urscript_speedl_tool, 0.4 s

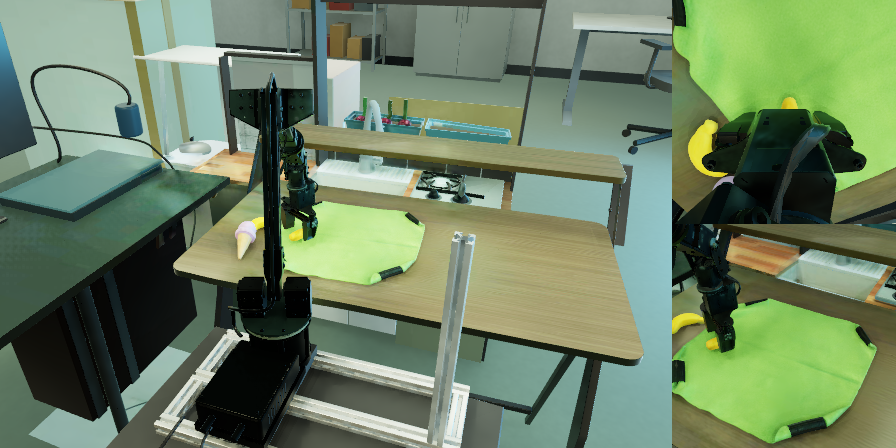R -75 507 893, 2 100 3, 67 1 -74, 56. Camera 528, 0 49 87, 100 0 0

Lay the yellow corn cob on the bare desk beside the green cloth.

speedl(in_tool([0.000, -0.001, 0.008, 0.00, 0.00, 0.00]), a=5)
rq_move(0)
